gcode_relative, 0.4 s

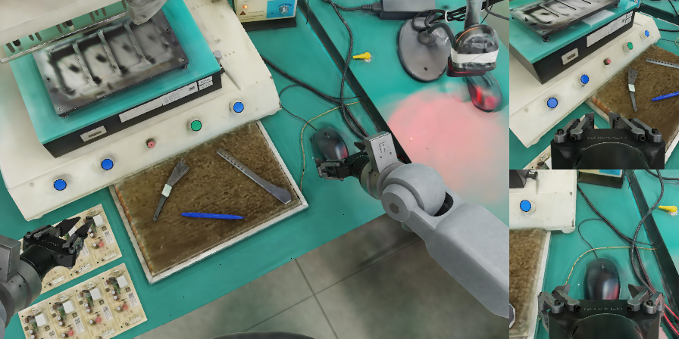R 511 -169 37, 59 25 -77, 37 -93 -2, 92. L 340 321 143, 65 -24 -72, -35 -94 -1, 23. Camera 88 16 1037, 36 -1 -93, -3 -100 0

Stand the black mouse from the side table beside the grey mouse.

T1 G91 G1 X2.2 Y-0.7 Z-0.8 A-0.2 B0.0 C0.0 S93.0
T2 G91 G1 X0.0 Y0.0 Z0.0 A0.0 B0.0 C0.0 S22.8
